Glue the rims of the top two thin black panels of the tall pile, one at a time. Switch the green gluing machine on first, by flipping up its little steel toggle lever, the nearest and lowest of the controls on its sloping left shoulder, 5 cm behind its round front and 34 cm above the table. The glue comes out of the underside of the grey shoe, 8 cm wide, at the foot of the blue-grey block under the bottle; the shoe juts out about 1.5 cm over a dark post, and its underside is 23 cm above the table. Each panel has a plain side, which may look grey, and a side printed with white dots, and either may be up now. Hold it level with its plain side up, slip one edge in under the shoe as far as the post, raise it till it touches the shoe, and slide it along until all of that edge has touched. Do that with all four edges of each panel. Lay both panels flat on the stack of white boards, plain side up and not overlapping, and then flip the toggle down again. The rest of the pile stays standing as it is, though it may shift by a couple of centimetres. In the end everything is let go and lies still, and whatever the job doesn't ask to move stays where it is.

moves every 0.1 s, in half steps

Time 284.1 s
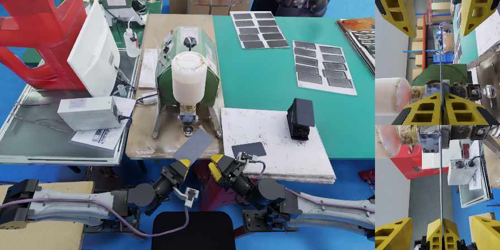C557 R522652316426500568500600500056 L505652315567500574500600500002

R485510513 L500512500
R487508513 L500510500
R491506509 L500508500
R496502506 L500508500
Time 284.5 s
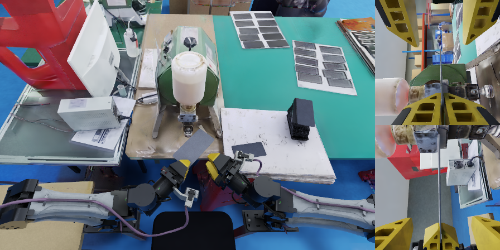C557 R520653318426501567501600500056 L505653315567501574499600500002

R500500504 L500508500
R500502504 L500508500
R502504504 L500506500
R500504504 L500504500
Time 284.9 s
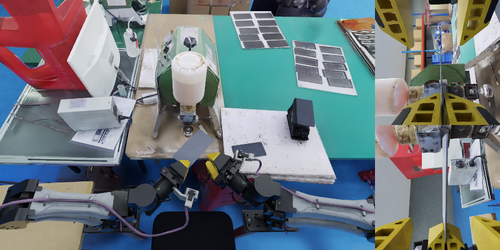C557 R520652318426499567499600500056 L505653315567501574498600500002

R500506502
R500508502
R500508500
R500508500
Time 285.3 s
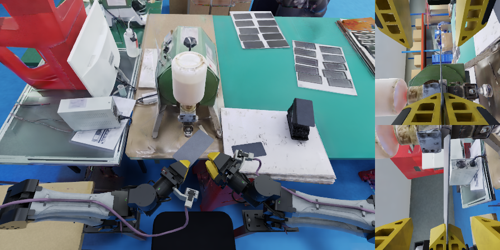C557 R520652318426499567499600500056 L505654315567502574498600500002

R500508500
R500506500
R500504500
R496504504
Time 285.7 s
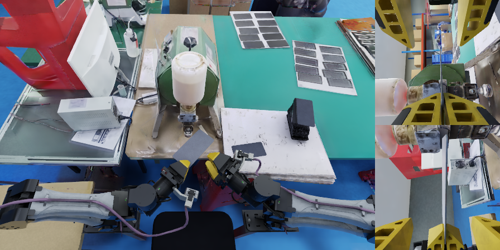C557 R520653318426500567500600500056 L505654315567502574498600500002

R491504507
R491502509
R489498511
R489492509
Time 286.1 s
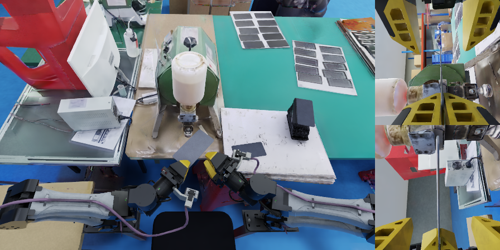C557 R518655320426502568502600499056 L505654315567502574498600500002

R487488509502498504500
R487486509
R487482509501496506500
R487480509501498506500
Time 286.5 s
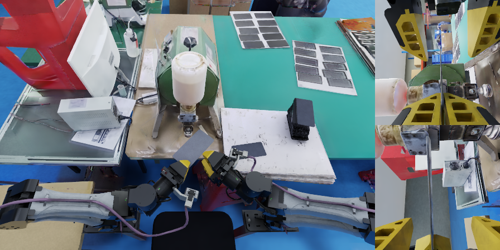C557 R517657322426504567504600498056 L505654315567502574498600500002

R485478509503498506500
R483474509503498508500
R485468509503498508500
R485466511503498508500
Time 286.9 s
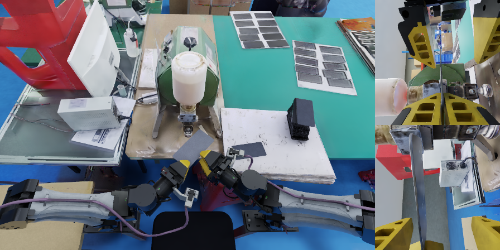C557 R515659323426505567505600498056 L505654315567501574498600500002

R485462511503498510500
R485464511503498510500
R483468511503498508500
R483466511503498508500
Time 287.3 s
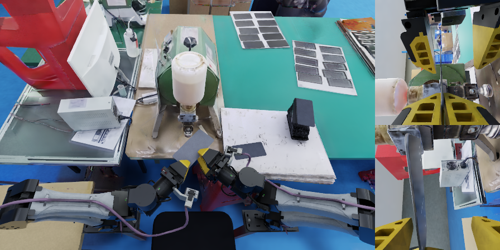C557 R513659325425506566505600498056 L505654315567501574498600500002

R483464511503498510500
R487464507505500510500
R492464505505500510500
R494464503503500510500
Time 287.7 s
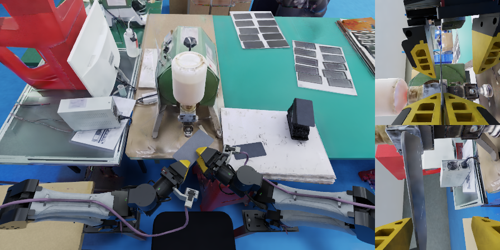C557 R512659326425505566505600498056 L505654315567501574498600500002

R494466501503500508500
R496468502503500508500
R496468502503500508500
R496474502503500506500
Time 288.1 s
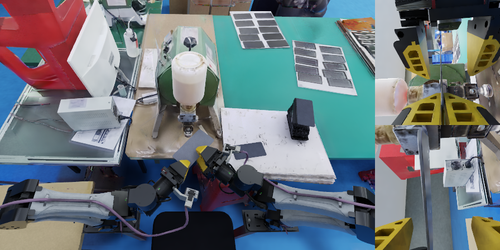C557 R511656326425502566502600499056 L505654315567501574498600500002

R498484502
R500494500
hold
hold
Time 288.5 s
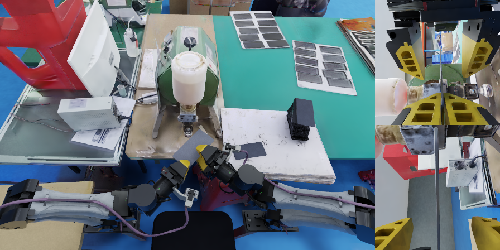C557 R511655326425501566501600500056 L505654315567501574498600500002

R500500500500500498460
R500500500500500498460
R500500500500500500464
R500502500500500498483
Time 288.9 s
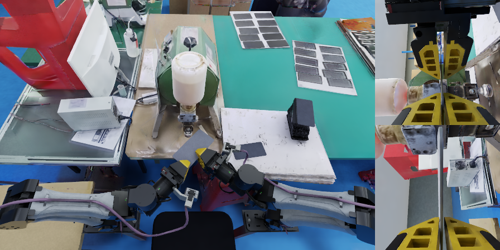C557 R511654326425500566500600500002 L505654315567501574498600500002

hold
R500508500
R500508500
R500508500
R500508500
R500508500
R500508500
R500508500
R500508500
R500508500
R500508500
R500508500
R500508500
R500508500
R500508500
R500508500
R500508500
R500508500
R500508500
R500508500
R500506500
R500506500
R500506500
R500506500
R500506500
R500506500
R500506500
R500504500 L500500500502500502540
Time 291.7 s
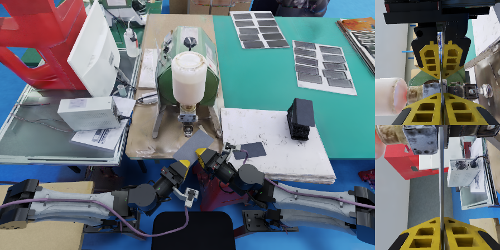C557 R511654326425501566501600500001 L505654315567502574498600500009

R500504500 L500500500502500502540
R500496500 L500496500500500498540
R500474500501500516500 L500492500499500494517
R500470500501500518500 L500490500499500492509
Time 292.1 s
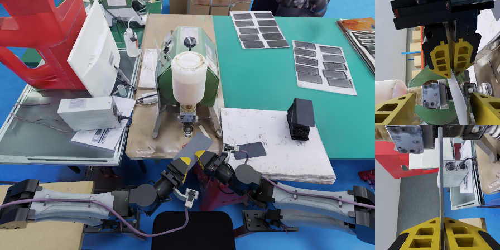C557 R511659326425507566509600499001 L505655315567503574495600501056

R500468500501500518500 L500492500499500492500
R500468500501500518500 L500492500499500492500
R500474500499500514500 L500494500499500494500
R500482500499500510500
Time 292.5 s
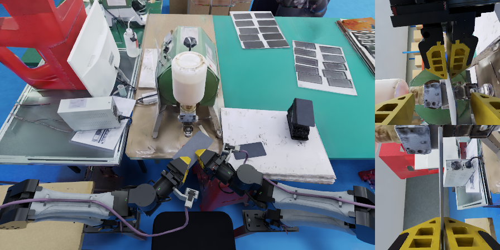C557 R511656326425503566503600499001 L505654315567501574497600501056

R500488500
R502492500 L487500485
R500494500 L474502472
R500496500 L461504459
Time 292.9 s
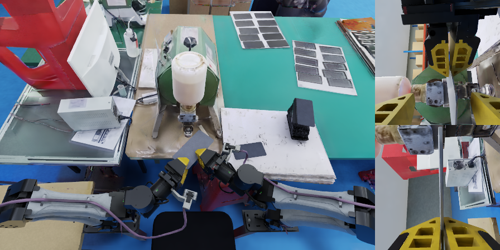C557 R511655326425501566501600499001 L503651313568499574502600500056

L455512456500498506500
R520498500496506498500 L460504499492490499460
R540498501490514495500 L464490541485482491460
R544502502489514493500 L475488554485482489463
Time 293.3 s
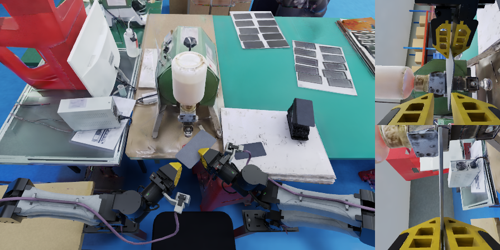C557 R514652326426500568498600498001 L497650313564498577507600497011

R549516508483518487500 L481470555482486480483
R553530512479522482500 L488454551480492472500
R547528512481520482500 L492456544482494474500
R556528521479524482500 L494454544480496472500
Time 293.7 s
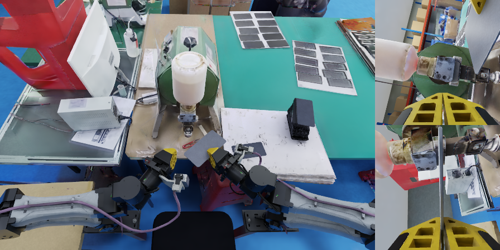C557 R522653326432506573500600491001 L494643322556496583522597489000

R564530529478526480500 L496458548478498472500
R558528529479524482500 L494464544482498476500
R559532537479522482500 L495464540480498476500
R558538547477522482500 L497468538480500476500
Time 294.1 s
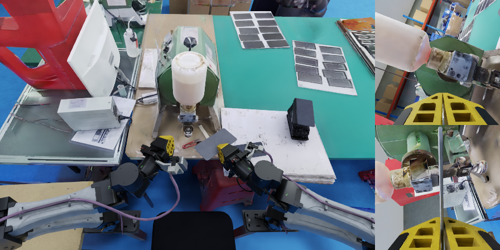C557 R532654332442515580502599483001 L491636331551495586538591483000

R556538549479520484500 L495468542480500476500
R550538550479516486500 L490468543480498474500
R542538552477512486500 L489468541478500472500
R538534551479510488500 L491468539478502472500
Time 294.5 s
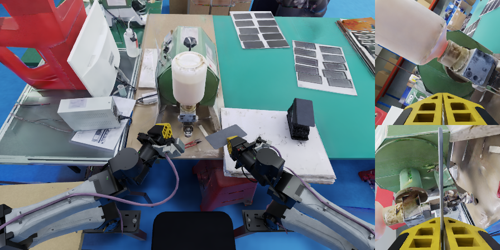C557 R542659342455526586505596474001 L488630339545496589552583477000

R536530551479508488500 L489470539478502472500
R536530551481508490500 L489472537478502472500
R539526557483510491500 L489474537478502472500
R539528559483510489500 L487474537478502472500
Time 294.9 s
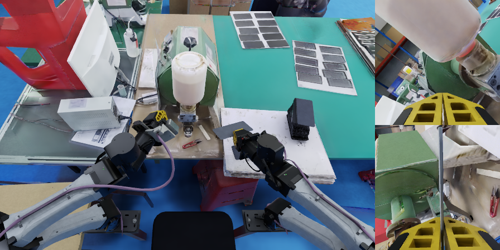C557 R550664352465536586504593463001 L484625347541497591565571473000

R541524560483508489500 L485476537478502470500
R541522562485508489500 L485478535478504470500
R543516562487510489500 L487480533478504470500
R541520564485510489500 L487480533476504470500
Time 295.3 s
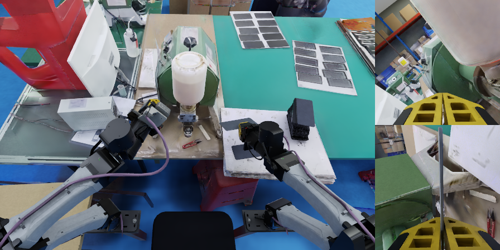C557 R559669363474546585504588453001 L480620354538498592577556469000

R541520564485510489500 L489482533476506472500
R545520566485512489500 L487484531476506470500
R547524564485512487500 L487488531474506470500
R549526562483514487500 L490490527474506472500
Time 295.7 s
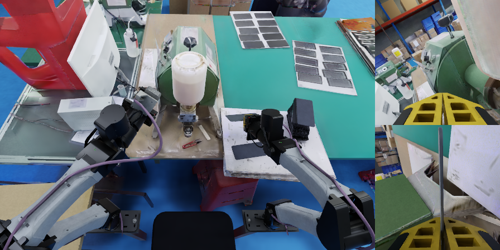C557 R567672374483553583502585447001 L475617361537501593585539465000

R551530562481514486500 L490490529474506470500
R551534562481514486500 L490494529472506470500
R548534556483514487500 L490498525474506472500
R544546548483512487500 L490498527471506467500
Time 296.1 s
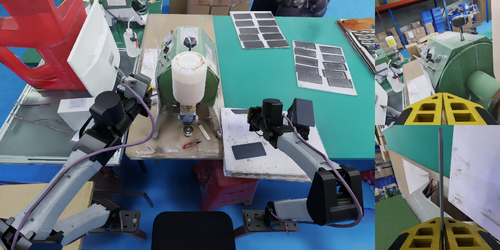C557 R574676385492559580500581441001 L472614366537505593590521463000

R545552544483514487500 L487496531469508463500
R537562533485510489500 L485496535465508459500
R528566524489508489500 L487500535463508457500
R517566513495504492500 L491506531461510457500
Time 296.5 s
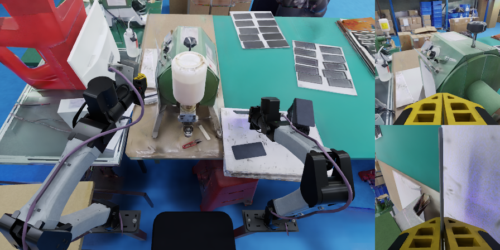C557 R578685390497564576498576435001 L467612373538510592592496462000

R509568509499502492500 L493508532459510456500
R508558501497502492500 L496510530457510456500
R510540499497502492500 L498512528457510456500
R508518501499502492500 L500516526457510456500
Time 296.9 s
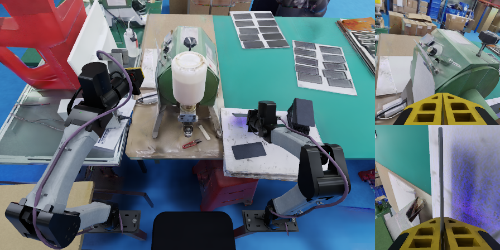C557 R579691390497564576498576436001 L464612380542517589588468464000

R508514501499500492500 L500518524457510456500
R508518497497500492500 L500518526457510458500
R508520495495500494500 L502518526457510458500
R506522495495502494500 L511520531463510465500
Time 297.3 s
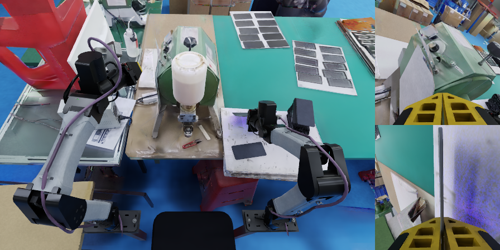C557 R579691391498564577499577436001 L463614386548523584578444471000

R506518495494502496500 L521524534466510469500
R504512496 L535530539476508478500
R500504498 L539528539483506487500
L537522533491504493500
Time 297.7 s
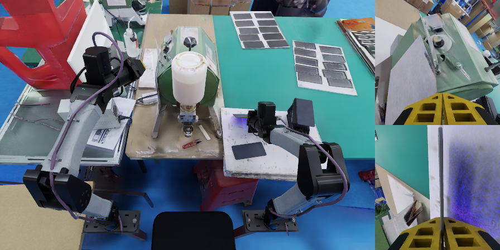C557 R580693390500565576500576435001 L465620393552529580570432479000

L536508529
L532498525
L526494522506502500500
L522494520
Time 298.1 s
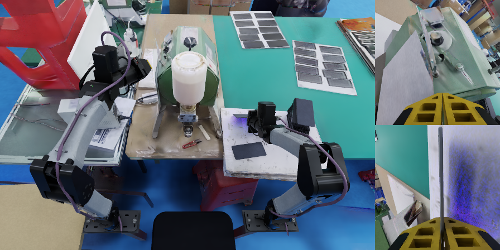C557 R580693390500565576500576435001 L470622397554529579568430479000

L521496518
L519496518
L519496518
L519496518
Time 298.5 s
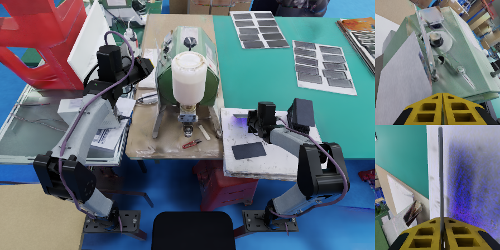C557 R580693390500565576500576435001 L471623399554529579568430479000

L517496513
L515494509
L511492507
L510492505
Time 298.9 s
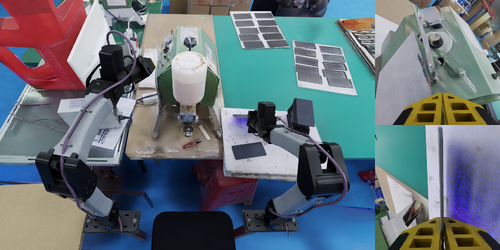C557 R580693390500565576500576435001 L472623400554529579568430479000

L508494505
L510494505
L508496503
L506498502
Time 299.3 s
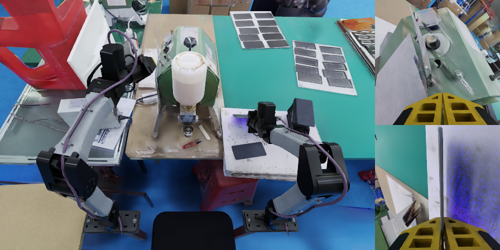C557 R580693390500565576500576435001 L473622400554528579568430478000

hold
hold
R500504500
R500510500
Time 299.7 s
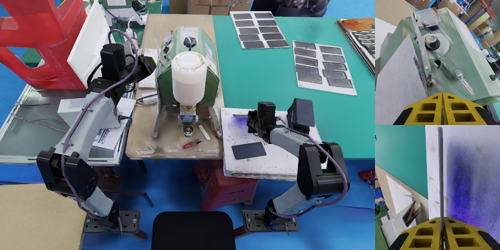C557 R580693390500566576500576434001 L474622401554528579569431477000

R500514500
R500516500
R500516502
R500500500500500500500
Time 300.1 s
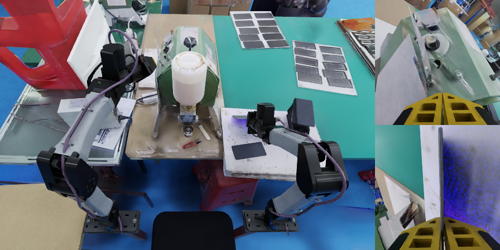C557 R580695390500566575500575434001 L474622401554528579569431477000

R500500500
hold
hold
R500500498500500500540
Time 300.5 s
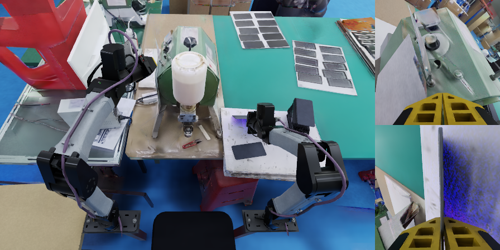C557 R580695390500566575500575434009 L474622401554528579569431477000

R500498498500500500540
R500498500500500500529
R500496500500500500506
R501500492
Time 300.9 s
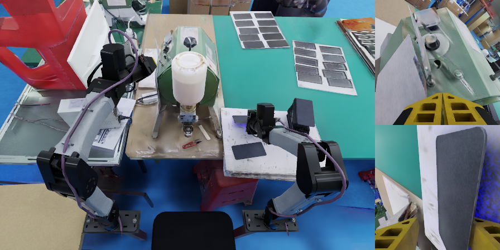C557 R580696390500567574500574433045 L474622401554528579569431477000

R499504482
R500508472
R501510466
R501496464508500501500
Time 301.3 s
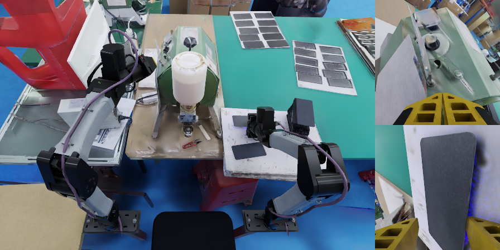C557 R580698386500568574500574432045 L474622401554528579569431477000

R500498456506500500500
R500492448
R499488444
R498460450
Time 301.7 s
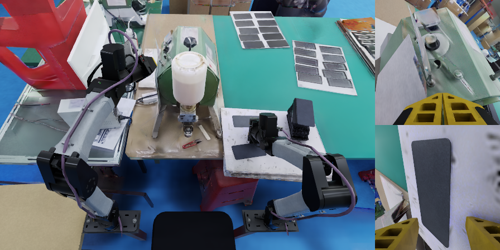C557 R581697378500567575500575433045 L474622401554528579569431477000

R497436458
R499410468
R498394474
R497422484
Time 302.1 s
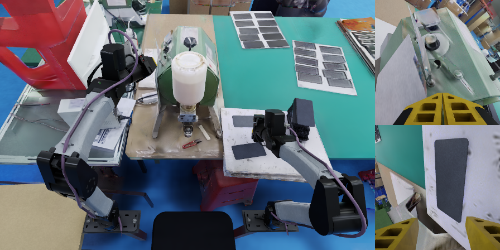C557 R581682375500564577500577436045 L474622401554528579569431477000

R499462484
R499504482492502499500
R499510486492502499500
R499502494
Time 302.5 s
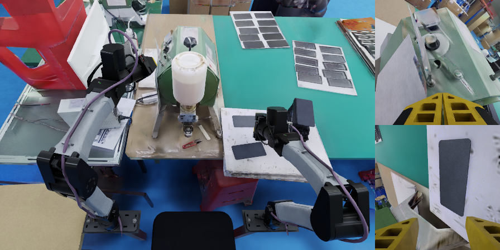C557 R581680373500566575500575434045 L474622401554528579569431477000

R498498496
R498496500
R500494500
R500494500
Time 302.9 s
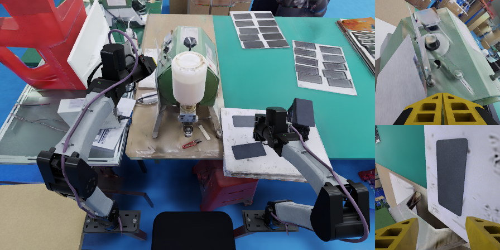C557 R580681373501567574500574433045 L474622401554528579569431477000

R500494500
R500494502
R500496502
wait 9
L513504517
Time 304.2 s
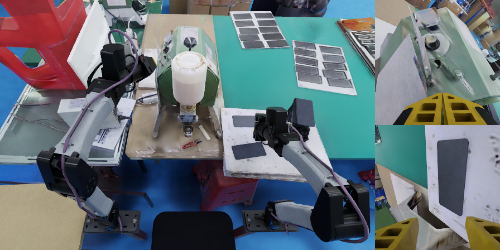C557 R580680373501566575500575434045 L474622401554528579569431477000

L525510536
L529514543
L525516540
L515508531
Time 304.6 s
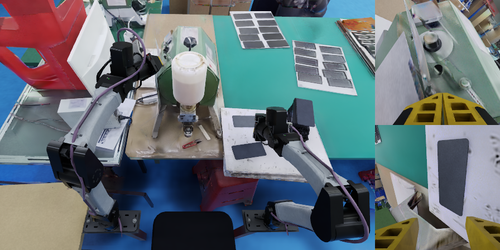C557 R580680373501566575500575434045 L478626407555530578569431478000

L512496527
L512492525506498499500
L514494527506498499500
L508494521
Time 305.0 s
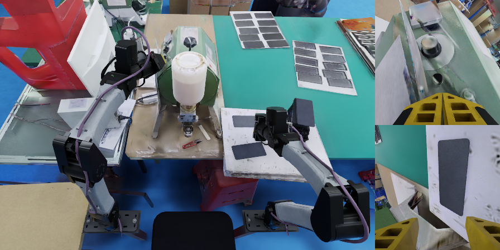C557 R580680373501566575500575434045 L481626410555530578569431478000

L503494514
L499496508
L497496508
L493500507
L487506507
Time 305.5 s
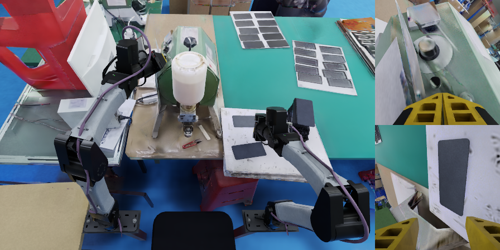C557 R580680373501566575500575434045 L481626411555529579569431477000

L483512507
L482520504
L480526502
L474530502
